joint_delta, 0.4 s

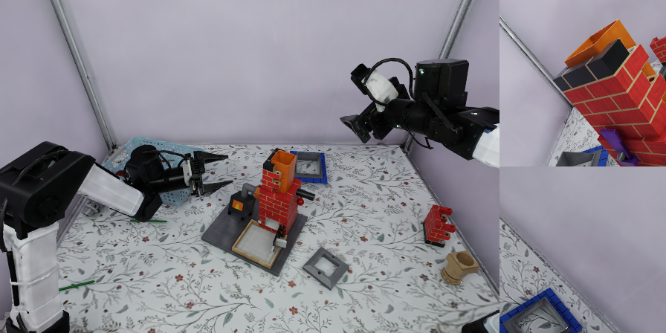R joints 21 81 75 -14 -5 -32, 415 -223 355, 86 41 -31, 52 -70 49, 91. L joints -24 114 51 69 55 32, 366 89 208, 19 -98 7, -76 -20 -62, 61. Camera -184 17 678, 77 1 -64, 1 -100 -1

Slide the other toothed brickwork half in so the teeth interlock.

R466515547409582430501 L500500500500500500501
